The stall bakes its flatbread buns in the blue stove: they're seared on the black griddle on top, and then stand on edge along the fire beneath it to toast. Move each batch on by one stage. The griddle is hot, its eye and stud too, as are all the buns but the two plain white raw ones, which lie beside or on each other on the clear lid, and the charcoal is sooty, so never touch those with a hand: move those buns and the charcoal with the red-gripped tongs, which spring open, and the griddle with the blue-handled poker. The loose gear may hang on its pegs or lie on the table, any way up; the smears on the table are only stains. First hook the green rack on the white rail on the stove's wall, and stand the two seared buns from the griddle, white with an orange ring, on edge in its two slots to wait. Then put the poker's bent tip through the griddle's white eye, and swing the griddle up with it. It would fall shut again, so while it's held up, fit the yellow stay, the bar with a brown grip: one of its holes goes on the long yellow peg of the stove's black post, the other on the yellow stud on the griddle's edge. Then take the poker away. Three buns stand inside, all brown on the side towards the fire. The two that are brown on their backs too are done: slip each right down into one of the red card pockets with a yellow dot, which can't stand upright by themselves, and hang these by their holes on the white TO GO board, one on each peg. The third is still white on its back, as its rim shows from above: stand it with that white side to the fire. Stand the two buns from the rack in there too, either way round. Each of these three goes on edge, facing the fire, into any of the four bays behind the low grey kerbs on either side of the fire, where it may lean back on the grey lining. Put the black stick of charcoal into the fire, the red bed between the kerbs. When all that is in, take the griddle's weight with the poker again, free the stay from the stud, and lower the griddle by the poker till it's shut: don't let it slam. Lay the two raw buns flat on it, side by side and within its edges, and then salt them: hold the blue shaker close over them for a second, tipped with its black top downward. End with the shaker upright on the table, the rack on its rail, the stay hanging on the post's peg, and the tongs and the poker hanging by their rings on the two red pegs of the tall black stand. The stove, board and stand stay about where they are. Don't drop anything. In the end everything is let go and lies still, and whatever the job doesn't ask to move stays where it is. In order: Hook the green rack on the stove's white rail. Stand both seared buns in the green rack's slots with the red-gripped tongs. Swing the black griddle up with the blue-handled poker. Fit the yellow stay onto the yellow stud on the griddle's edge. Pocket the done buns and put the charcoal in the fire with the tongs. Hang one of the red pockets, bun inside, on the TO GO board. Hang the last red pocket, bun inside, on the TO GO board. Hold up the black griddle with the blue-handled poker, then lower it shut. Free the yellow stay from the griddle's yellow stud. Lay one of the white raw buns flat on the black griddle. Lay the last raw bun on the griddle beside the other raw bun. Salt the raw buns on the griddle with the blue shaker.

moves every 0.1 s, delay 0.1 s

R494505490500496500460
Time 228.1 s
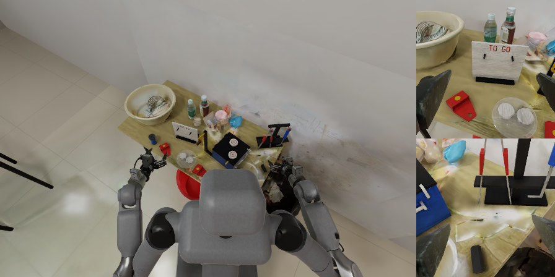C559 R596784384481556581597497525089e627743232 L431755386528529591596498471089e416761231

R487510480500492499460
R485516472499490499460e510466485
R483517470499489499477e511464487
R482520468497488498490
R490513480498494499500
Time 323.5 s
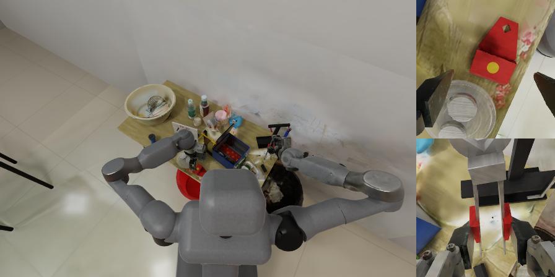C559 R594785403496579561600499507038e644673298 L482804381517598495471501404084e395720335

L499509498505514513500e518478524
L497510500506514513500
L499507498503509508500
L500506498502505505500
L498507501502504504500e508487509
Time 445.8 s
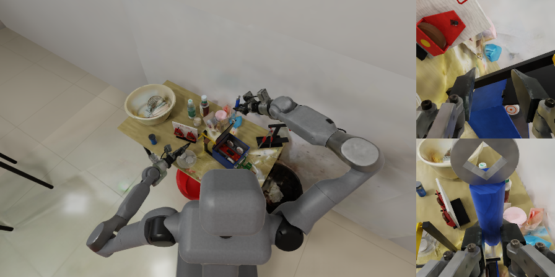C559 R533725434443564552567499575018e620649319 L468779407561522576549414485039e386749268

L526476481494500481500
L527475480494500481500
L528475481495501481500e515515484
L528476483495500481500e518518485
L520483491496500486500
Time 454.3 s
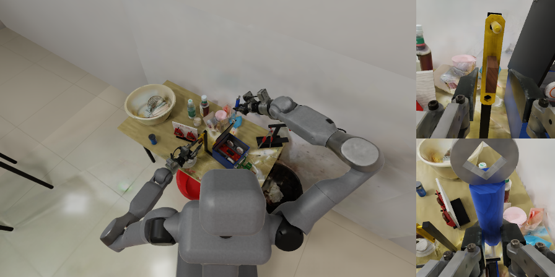C559 R533725434443564552567499575018e620649319 L486774409567499574574496433034e393759273

hold
L494500494
L488500487
L486501483
L487501484
L490501487
L492500490
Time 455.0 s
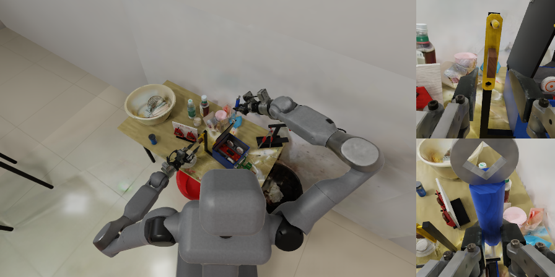C559 R533725434443564552567499575018e620649319 L480774403567499574574496433034e389753269

L495500493
L496500494
L496499494
L495499494
L495500494
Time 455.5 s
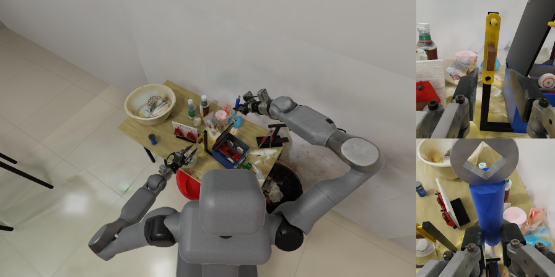C559 R533725434443564552567499575018e620649319 L477774400567500574574496433034e387750266

L495500494
L496500495
L498500498
L500500499
hold
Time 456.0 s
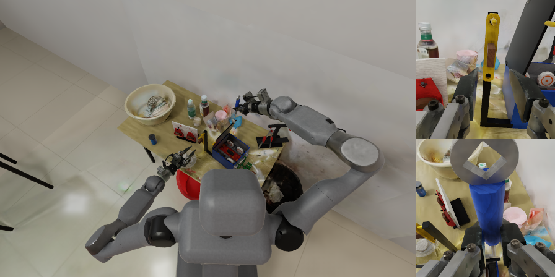C559 R533725434443564552567499575018e620649319 L476774398567500574574496433034e385747264

hold
R507503493499500499490
R514505487
R522510481498500498490
R526514478497500498490
R520511483
R519514484498501498490
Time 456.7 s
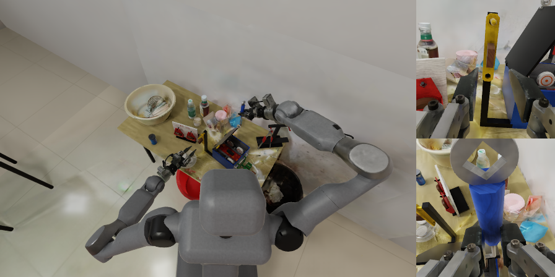C559 R541730426445567550566499575018e625650313 L476774398567500574574496433034e385747264

R520519482498500497490
R519518483
R517521485498500499490
R517524485498500498490e507504492
R515522486498501498490
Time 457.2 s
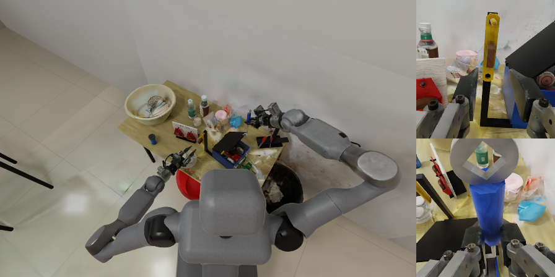C559 R550740418448571548566499575018e630653308 L476774398567500574574496433034e385747264

R513525488498500498490
R512528489498500499490
R510527490497500499490
R508529492498500498490
R506530493498500498490
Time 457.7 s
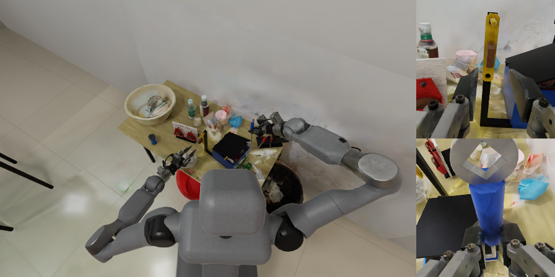C559 R556753413451575545566499575018e632655307 L476774398567500574574496433034e385747264

R506530493
R504525495498500499490
R502521497
R501517499499500499490
R501513500
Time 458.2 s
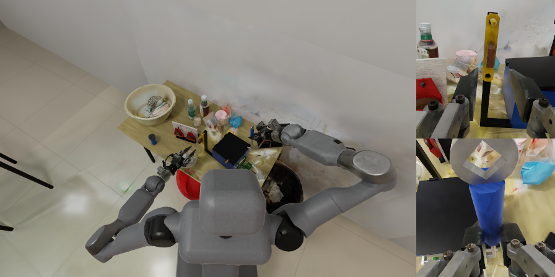C559 R558766410453577543566500575018e632658311 L476774398567500574574496433034e385747264

R501507500
R500505500
R500506501500500499490
R500507501
R500506501e501505503
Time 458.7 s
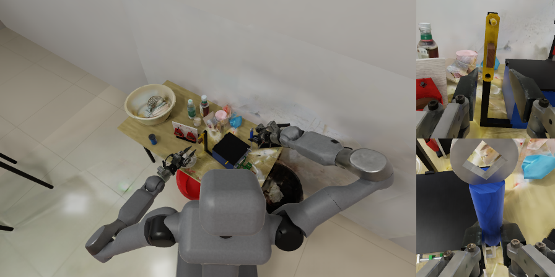C559 R558770410453578542567500575018e632659313 L476774398567500574574496433034e385747264

R500505501
R500505501499500500490
R501504501
hold
hold
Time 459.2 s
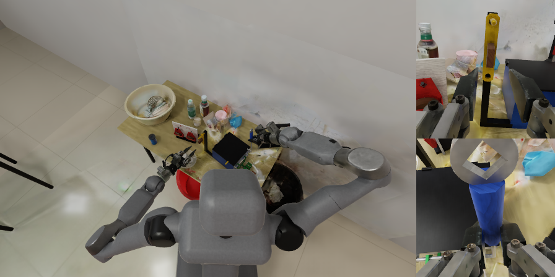C559 R559773410454578541566500575018e632660314 L476774398567500574574496433034e385747264

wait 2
R504500505
R508500509
R511500513
R511500513
R518496509501503499490
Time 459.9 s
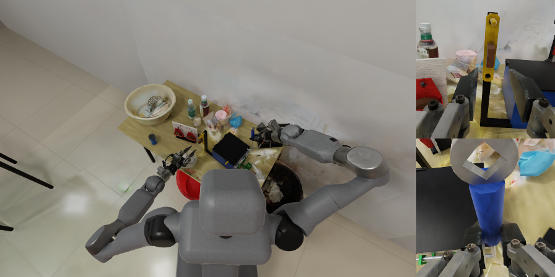C559 R561773413454579541566500575018e632661315 L476774398567500574574496433034e385747264

R524492504501506499490
R531495495500509500490
R534500488500512501490
R531502485500512501490
R529505486499511501490
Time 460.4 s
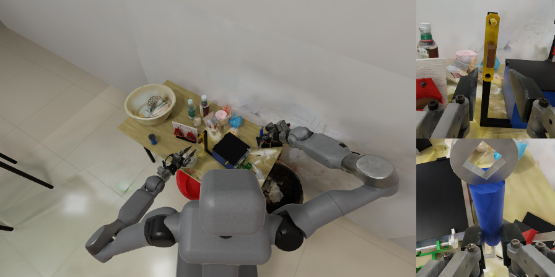C559 R575771413461579547576499565018e637663306 L476774398567500574574496433034e385747264

R530508488499512500490
R533512488500513500490e518520472
R531514490500512501490e516520476
R531517493500511501490
R532517496500511500490
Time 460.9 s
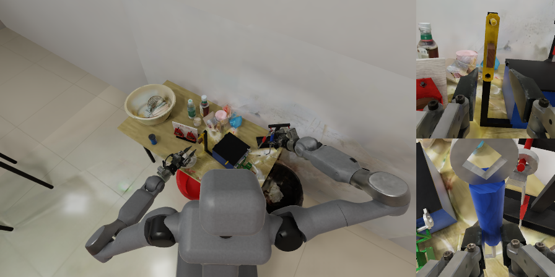C559 R591776407471579554588499548018e644670294 L476774398567500574574496433034e385747264

R520512497499507501490
R520510500500508501490
R530511503500511500490
R535514501499513500490
R533510505500513500490
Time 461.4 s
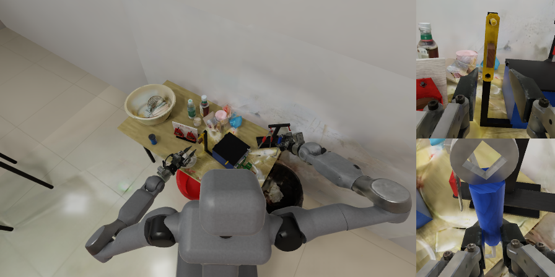C559 R605783407481579558595499532018e646675290 L476774398567500574574496433034e385747264

R528507506500511500490
R522504506500509500490
R518502506500508500490
R512502505500505500490
R508502506500503500490
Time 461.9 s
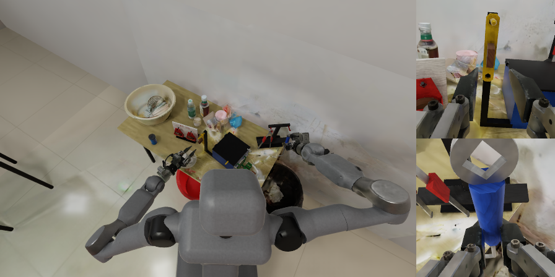C559 R617785409491580560599499516018e647677290 L476774398567500574574496433034e385747264

R506501508500503500490
R505501508501503500490
R504501508501503500490
R504502506500503500490
R504501507
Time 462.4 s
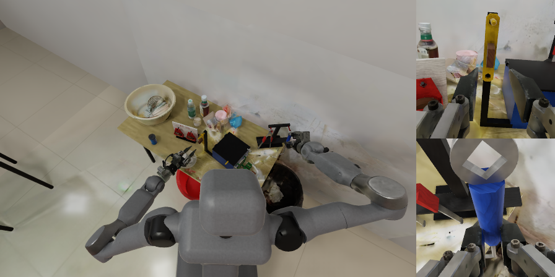C559 R619786413494580560599500510018e646676293 L476774398567500574574496433034e385747264

R504501507500502499490
R503501504
hold
hold
hold
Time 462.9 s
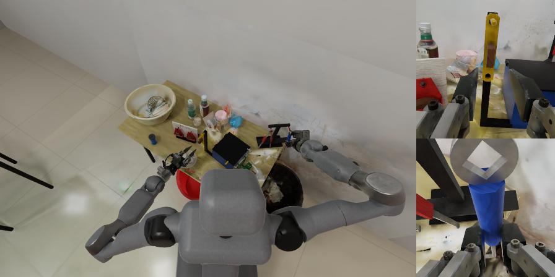C559 R620787415496580560600499508018e645675296 L476774398567500574574496433034e385747264

hold
R500499505
R500499509501500501490
R499500511
R500503510501500500490
R499504510503500500490
R498505509504500501490
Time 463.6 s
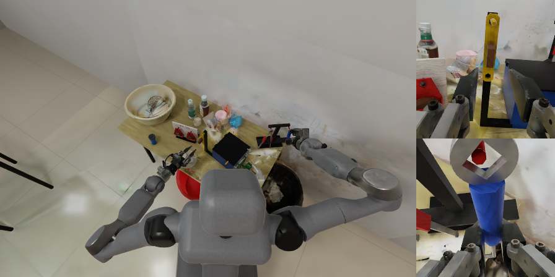C559 R621787419495578562600500508018e644675300 L476774398567500574574496433034e385747264

R498505508504500501490
R499503508505500500490
R499502506505499500490
R499503505504500500490
R499503506504500501490
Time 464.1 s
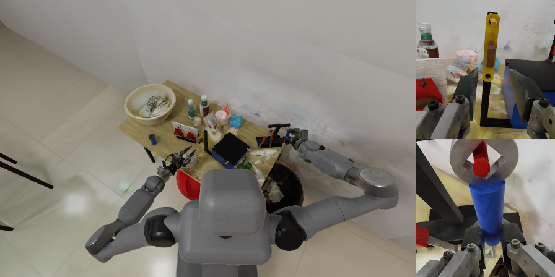C559 R620788424495572569600499508018e644677302 L476774398567500574574496433034e385747264

R499502506504500501490
R499501503
hold
hold
hold
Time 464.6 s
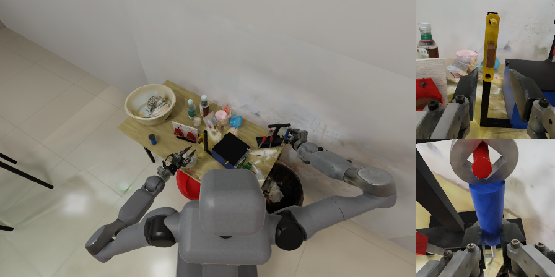C559 R620788425494569572600500508018e644678303 L476774398567500574574496433034e385747264

R500500500500500500525
R500500500500500500525
R500500500500500500521
R500501499500500500508
hold
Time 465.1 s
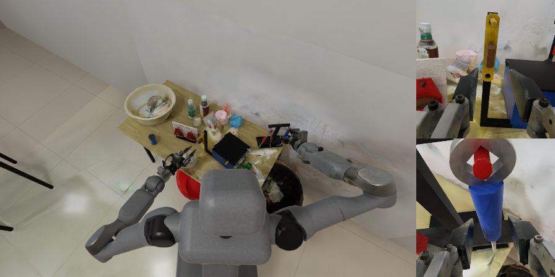C559 R620788425494569572600500508041e644678302 L476774398567500574574496433034e385747264

hold
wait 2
R501495494
R501489488
R501483483
R501478480
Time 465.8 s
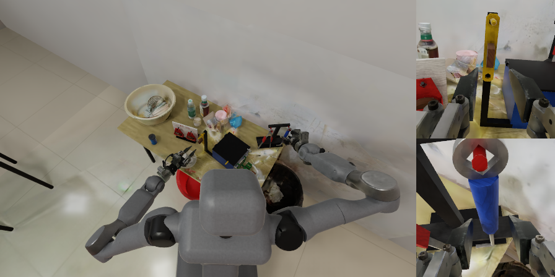C559 R620786422495569572600499508041e646679297 L476774398567500574574496433034e385747264

R501479482
R499481486
R499489493
R498494499
hold
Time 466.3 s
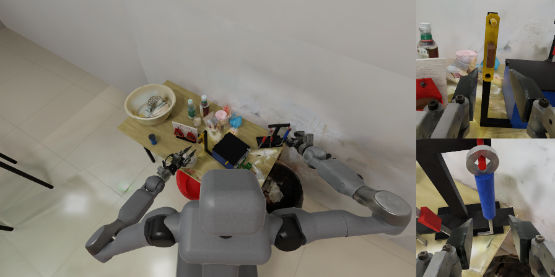C559 R621779415495569572600500508041e650685283 L476774398567500574574496433034e385747264

hold
hold
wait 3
L496505501494496502539
L491510501487491504539
L492508499485490505529
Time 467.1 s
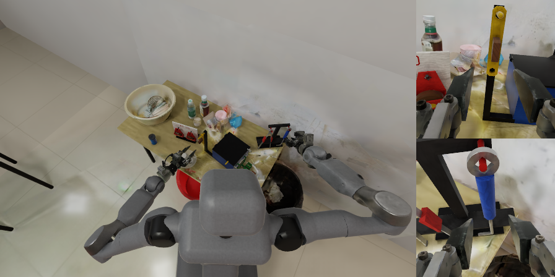C559 R621778415495569572600500508041e650685282 L474776399563506577578494437053e384746264

L494506498486491504510
L493506499486491504500
L492508500485490504500
L493508500485491505500
L493509501486491505500
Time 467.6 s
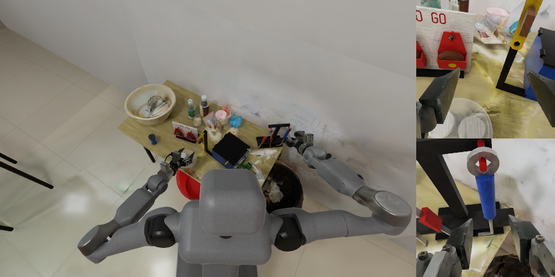C559 R621778415495569572600500508041e650685282 L468783398546535582589486456072e382741264

L492510502487490504500e508517510
L493513501486490504500
L493513501486491504500
L493512503486491504500e508516528
L492514504486490504500e508515534
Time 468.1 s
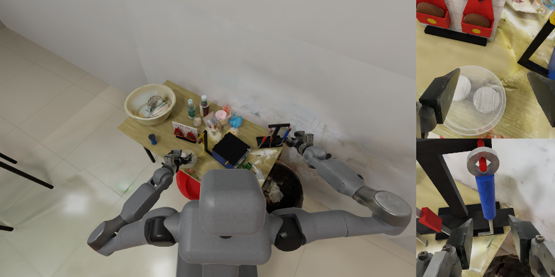C559 R621778415495569572600500508041e650685282 L462791398526561575596486478072e386749272

L491515505486490505500
L493517504485490505500
L493516505485491505500e501495548
L491516507487492505500e502493546
L490515508489492505500
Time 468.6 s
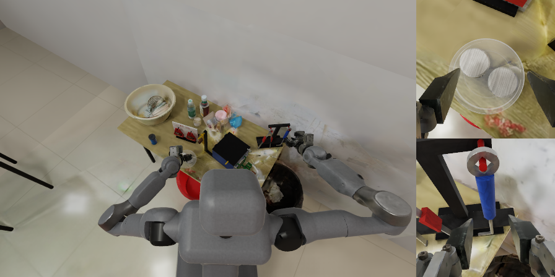C559 R621778415495569572600500508041e650685282 L457800399508581558600491499072e390754291

L495514506491494504500
L498511505494496502500e502494524
L498509505495497501500e496487520
L496508504496498502500
L497508504497498502500
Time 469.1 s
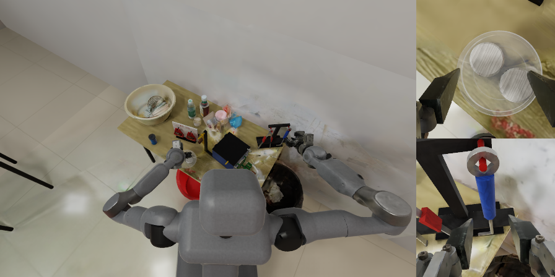C559 R621778415495569572600500508041e650685282 L455806401499588547600497509072e392752303

L500508502497498501500e498490514
L500508502497498501500e495485516
L496506503497498502500
L498504502
L500501502e499496504
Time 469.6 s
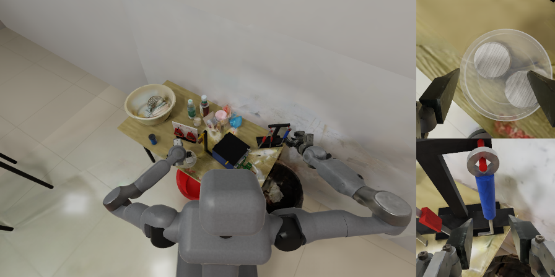C559 R621778415495569572600500508041e650685282 L454809402495590543599500512072e392748309

L501501500e498495502
hold
hold
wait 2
L500506502
L499512505
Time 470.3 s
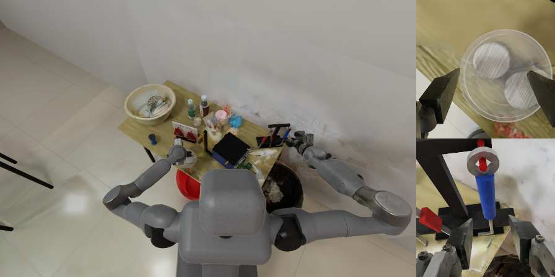C559 R621778415495569572600500508041e650685282 L454810403495590543599500512072e392747310

L499515505e497491507
L500514504e495487509
L497510504
L498508504
L499507503e497489508
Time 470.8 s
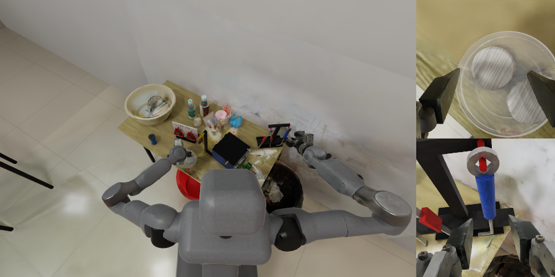C559 R621778415495569572600500508041e650685282 L453815405495590542599500512072e391744312

L501507503e496486510
L498506503
L499507503
L500504502
L501502501e499493505
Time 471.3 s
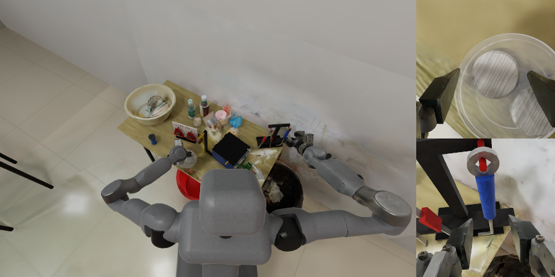C559 R621778415495569572600500508041e650685282 L453819406495590542599500513072e390741315

Le498492505
hold
hold
hold
hold
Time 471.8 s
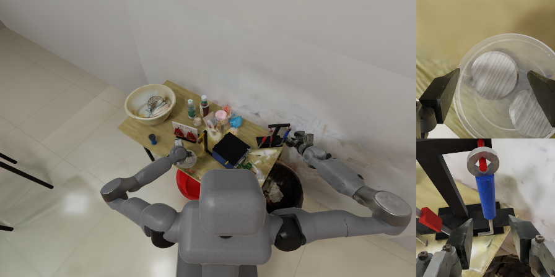C559 R621778415495569572600500508041e650685282 L453819407495590542599500512072e390740316

L500500500500500500471
L500500500500500500471
L500500500500500500479
L500500500500500500494
L500500500500500500495
